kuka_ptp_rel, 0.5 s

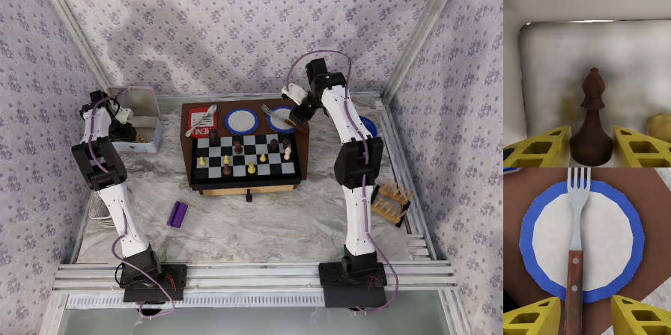R joints 11 133 133 -69 -15 -43, 516 -162 158, 30 31 -90, 82 -57 7, 32. L joints 20 144 126 -58 7 24, 516 485 31, 27 -2 -96, -5 -100 1, 24. Camera -171 -6 974, 50 1 -86, -1 -100 -1

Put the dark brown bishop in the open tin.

R: PTP_REL {A1 0.09, A2 -0.25, A3 -0.30, A4 0.21, A5 -0.12, A6 0.01}
L: PTP_REL {A1 -0.07, A2 0.40, A3 0.84, A4 -0.53, A5 -0.04, A6 0.11}
L: GRIP(0.0)
